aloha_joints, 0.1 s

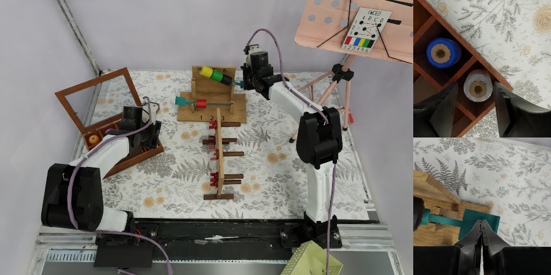R joints 19 129 107 -15 7 3, 581 -119 132, 80 16 -58, 21 -98 2, 0. L joints -6 83 44 -12 6 8, 340 257 70, 61 -17 -77, -28 -96 0, 45. Camera -125 44 896, 50 0 -87, 1 -100 1
[-0.105, 1.450, 0.767, -0.209, 0.108, 0.134, 0.52, 0.327, 2.246, 1.869, -0.259, 0.118, 0.047, 0.00]

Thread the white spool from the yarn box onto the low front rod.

[-0.105, 1.451, 0.747, -0.201, 0.110, 0.132, 0.52, 0.325, 2.244, 1.857, -0.281, 0.091, 0.052, 0.00]
